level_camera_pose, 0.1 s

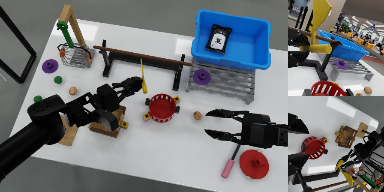R 192 659 194, -70 64 32, 8 -37 92, 42. L -15 749 370, 81 19 55, 9 89 -45, 10. Camera 896, 0 92 39, 100 0 0
R548665299430564532508463592042 L496687343581519555509589455010

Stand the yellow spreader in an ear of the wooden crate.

R543663300429560538523468592042 L499685339578517560522583448000
